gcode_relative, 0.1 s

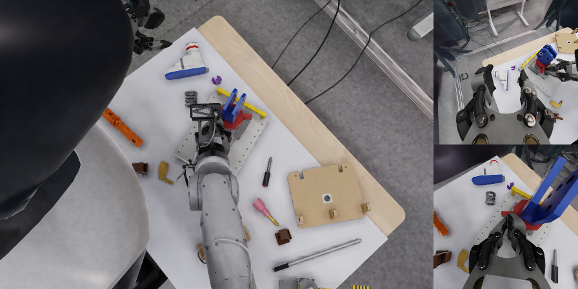R 353 71 93, 53 64 -56, 78 -63 2, 0. L 373 268 249, 80 -37 -47, -42 -91 0, 50. Camera 142 -192 1115, 17 20 -96, 76 -65 0

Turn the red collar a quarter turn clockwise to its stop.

T1 G91 G1 X1.8 Y1.5 Z0.0 A-0.1 B0.2 C-2.2 S0.0
T2 G91 G1 X0.0 Y0.0 Z0.0 A0.0 B0.0 C0.0 S51.4
